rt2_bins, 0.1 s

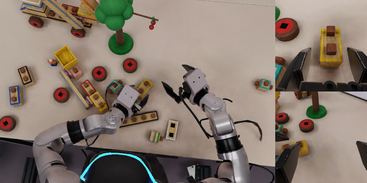R 361 -122 109, 65 65 -38, 71 -71 0, 80. L 320 -17 38, 75 -45 -49, -52 -86 0, 53. Camera 75 -31 917, 27 2 -96, 9 -100 0

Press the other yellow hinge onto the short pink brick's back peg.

0 128 128 128 128 128 128 16 131 127 127 128 128 128 99
